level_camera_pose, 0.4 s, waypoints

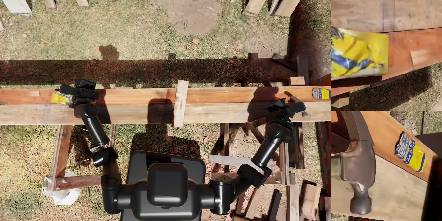R 726 1400 283, 73 64 25, 34 -2 -94, 21. L -542 1400 363, -70 70 11, 16 0 99, 105. Camera 1471, 0 98 20, 100 0 0
R682850321573564525534498406021 L364850341430570511516500599105

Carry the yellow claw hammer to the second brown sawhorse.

R699859319573567517523500403000 L365850341430570511516500599105
